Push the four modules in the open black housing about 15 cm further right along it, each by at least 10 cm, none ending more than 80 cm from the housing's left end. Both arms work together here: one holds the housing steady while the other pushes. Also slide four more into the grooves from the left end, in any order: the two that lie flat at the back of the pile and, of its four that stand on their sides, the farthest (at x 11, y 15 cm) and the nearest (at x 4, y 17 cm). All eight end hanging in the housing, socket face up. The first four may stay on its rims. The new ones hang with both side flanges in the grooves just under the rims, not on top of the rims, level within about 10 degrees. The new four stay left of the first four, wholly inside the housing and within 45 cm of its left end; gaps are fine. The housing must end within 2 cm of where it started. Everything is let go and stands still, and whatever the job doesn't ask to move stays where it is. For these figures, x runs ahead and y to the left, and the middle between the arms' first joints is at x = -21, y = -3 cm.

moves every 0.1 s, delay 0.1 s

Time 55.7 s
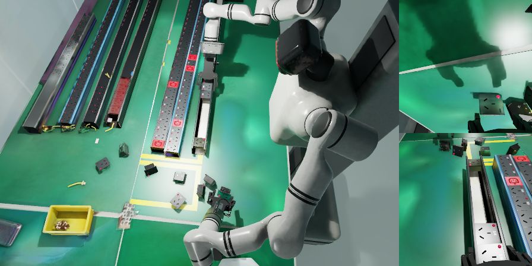C559 R512738451493582443401500512061e565659479 L526739326525572565407500536061e552661281

L500499502
hold
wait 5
L503506502
L504510503500502500500
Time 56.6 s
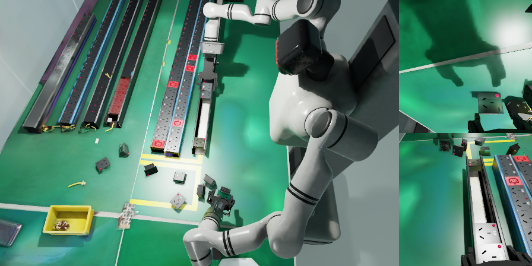C559 R512738451493582443401500512061e565659479 L525739327525571565407500536061e552661281

L504509502
L501506504
L502506504
L502506503
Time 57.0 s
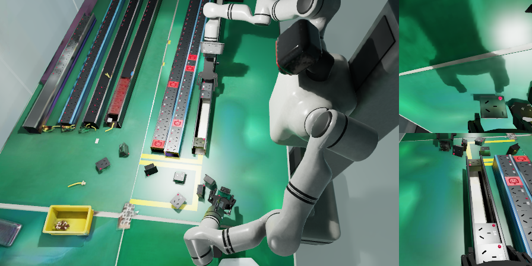C559 R512738451493582443401500512061e565659479 L527742329527571565407500538061e552663282

L502506503
L502506503
L502506504
L501504502499500500460
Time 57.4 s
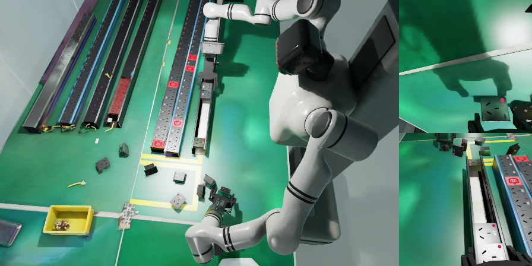C559 R512738451493582443401500512061e565659479 L528744330527571565407500538061e553664283

L501502500499500500460
L500502499500500500460
L500501499500500500460
L500501499499500500460
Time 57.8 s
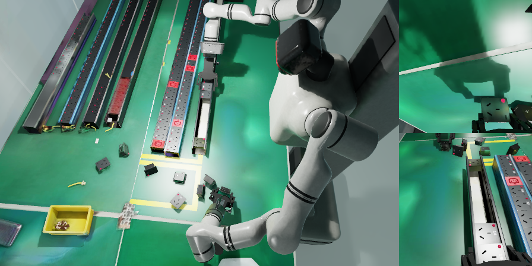C559 R512738451493582443401500512061e565659479 L528744331527571565407500538048e553664283

hold
hold
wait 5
L499491501500501501490
L497481502
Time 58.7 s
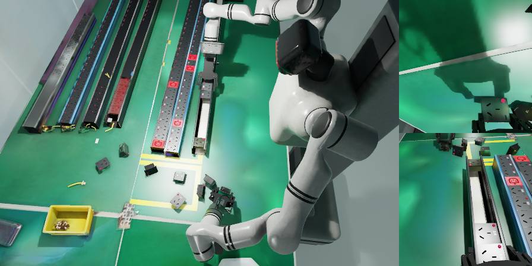C559 R512738451493582443401500512061e565659479 L528744331527572564408500538048e553664283

L490472510502504507490
L483469518504507513490
L480468522504508516490
L479468523503508516490
